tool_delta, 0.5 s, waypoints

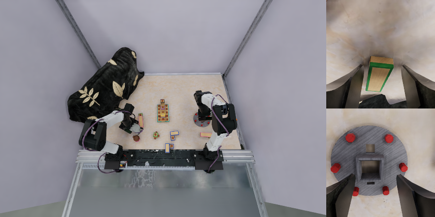R 286 931 427, 44 89 -13, -16 -6 -99, 65. L -302 965 380, 0 100 1, -50 1 -87, 57. Camera 979, -2 88 48, 100 2 0

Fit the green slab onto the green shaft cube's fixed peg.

R510490498505505507501 L500500500500500500501
